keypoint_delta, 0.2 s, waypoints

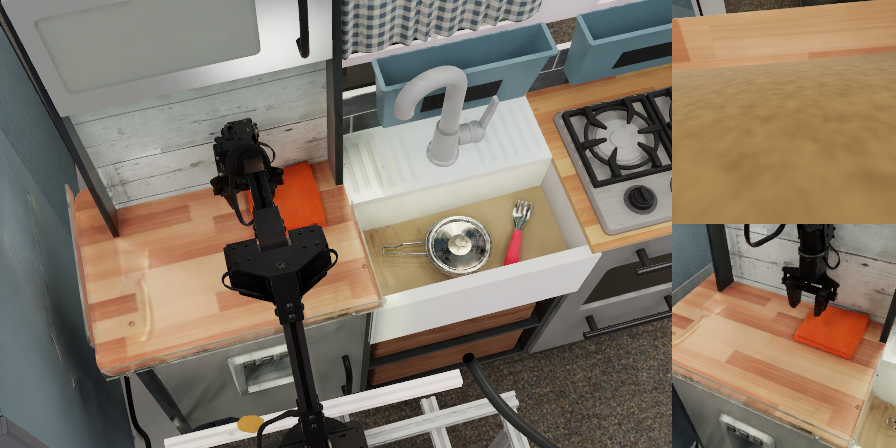R -121 1056 568, -1 100 -2, 98 1 19, 36. Camera 1100, 0 90 44, 100 0 0

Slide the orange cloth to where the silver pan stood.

R497503501496501499504501502
